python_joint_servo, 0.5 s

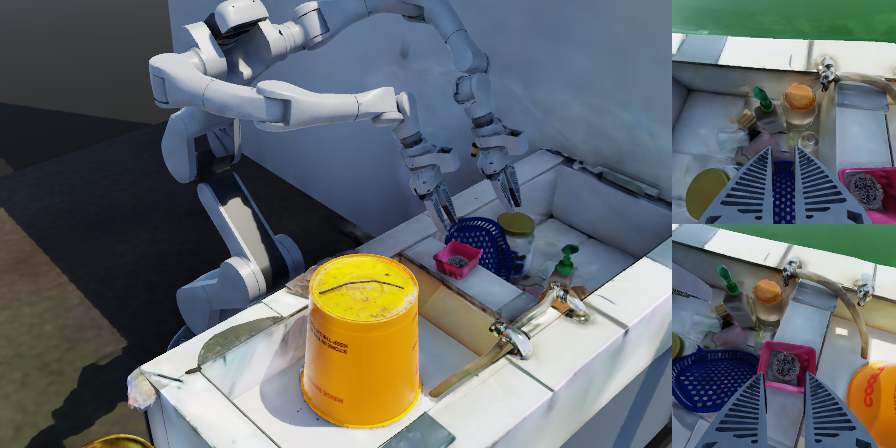R joints 42 11 -102 -66 150 -23 -63, 545 243 128, 43 16 -89, 34 -94 -1, 52. L joints -79 59 148 -92 -138 35 33, 621 416 149, 43 12 -89, 14 -99 -6, 27. Camera 1535 -1038 1218, -61 55 -56, 67 74 0
right.servo_j([0.727, 0.188, -1.775, -1.153, 2.616, -0.409, -1.101])
right.gripper.move(0.052)
left.servo_j([-1.379, 1.027, 2.586, -1.600, -2.405, 0.609, 0.571])
left.gripper.move(0.027)

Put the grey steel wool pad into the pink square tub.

right.servo_j([0.751, 0.177, -1.778, -1.180, 2.630, -0.397, -1.106])
right.gripper.move(0.054)
left.gripper.move(0.028)
